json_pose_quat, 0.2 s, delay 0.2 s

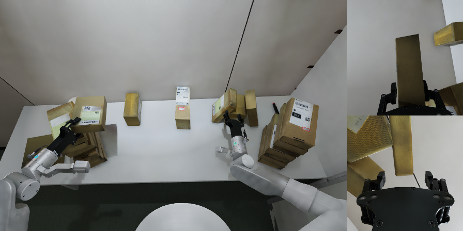R 591 -246 187, 99 -1 -14, 7 90 42, 65. L 438 397 377, 91 -34 -24, -22 10 -97, 45. Camera 105 -3 1030, 50 5 -87, 2 -100 -4
{"right": {"position": [0.591, -0.246, 0.187], "rotation": [0.642, 0.169, 0.735, 0.140], "gripper": 0.065}, "left": {"position": [0.438, 0.397, 0.377], "rotation": [0.354, -0.444, 0.650, -0.504], "gripper": 0.045}}

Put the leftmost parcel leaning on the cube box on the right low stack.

{"right": {"position": [0.604, -0.244, 0.180], "rotation": [0.655, 0.159, 0.733, 0.097], "gripper": 0.064}, "left": {"position": [0.424, 0.454, 0.392], "rotation": [0.407, -0.486, 0.593, -0.496], "gripper": 0.000}}
